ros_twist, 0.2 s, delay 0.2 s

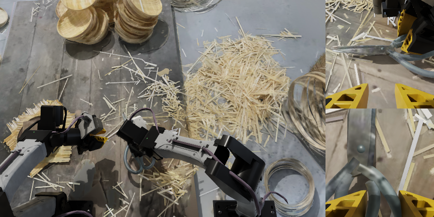R 231 51 120, 29 22 -93, 45 -89 -7, 32. L 242 179 187, 25 -76 -60, -92 -37 9, 26. Camera -29 -39 984, 43 1 -90, 1 -100 -1

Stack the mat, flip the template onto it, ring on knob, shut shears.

right_twist: {linear: {x: -0.204, y: 0.051, z: 0.002}, angular: {x: -0.03, y: 0.01, z: 0.59}}
right_gripper: {position: 0.012}
left_twist: {linear: {x: 0.021, y: 0.143, z: 0.121}, angular: {x: 0.24, y: 0.29, z: 0.97}}
left_gripper: {position: 0.055}
